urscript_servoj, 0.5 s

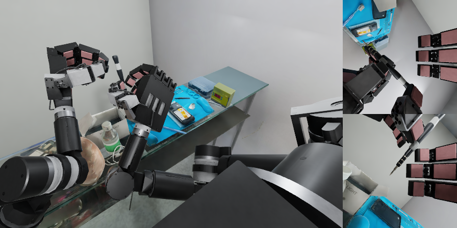R joints 143 -113 -138 -63 80 -99 -61, 557 -186 296, 68 18 72, 50 -82 -27, 14, tips -21 94 158, -29 118 147, -40 124 111, -37 143 86. L joints 14 110 142 74 42 -56 43, 589 -140 358, 1 -61 79, -90 34 27, 42, tips -21 -99 156, -31 -140 156, -38 -161 133, -36 -178 105. Torso joints 134. Base. Head -36 41. Camera 96 -37 563, 61 -44 -66, -58 -82 0
servoj([2.5020, -1.9676, -2.4140, -1.1052, 1.3919, -1.7198, -1.0620]) # right
rq_move(224) # right
set_thumb([-0.021, 0.094, 0.158]) # right
set_index([-0.029, 0.118, 0.147]) # right
set_middle([-0.040, 0.124, 0.111]) # right
set_ring([-0.037, 0.143, 0.086]) # right
servoj([0.2480, 1.9184, 2.4815, 1.2982, 0.7251, -0.9763, 0.7527]) # left
rq_move(167) # left
set_thumb([-0.021, -0.099, 0.156]) # left
set_index([-0.031, -0.140, 0.156]) # left
set_middle([-0.038, -0.161, 0.133]) # left
set_ring([-0.036, -0.178, 0.105]) # left
set_torso([0.134])
set_base([0.000, 0.000, 0.0000])
set_head([-0.6313, 0.7203])

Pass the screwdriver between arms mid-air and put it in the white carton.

rq_move(226) # right
set_thumb([-0.021, 0.093, 0.159]) # right
set_index([-0.030, 0.118, 0.147]) # right
set_middle([-0.040, 0.123, 0.111]) # right
set_ring([-0.037, 0.143, 0.087]) # right
servoj([0.2428, 1.9439, 2.4883, 1.2726, 0.7416, -0.9822, 0.7409]) # left
rq_move(169) # left
set_index([-0.030, -0.140, 0.157]) # left
set_middle([-0.038, -0.162, 0.134]) # left
set_base([0.000, 0.000, -0.0003])
set_head([-0.6292, 0.7202])
